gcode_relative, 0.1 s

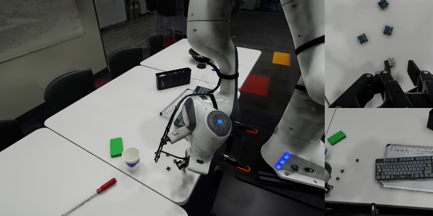R 307 127 45, 29 -18 -94, -49 -87 1, 34. Camera 154 567 689, 41 -68 -60, -87 -50 -2

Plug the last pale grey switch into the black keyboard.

G91 G1 X-0.2 Y0.0 Z-2.9 A0.0 B0.0 C0.0 S34.3
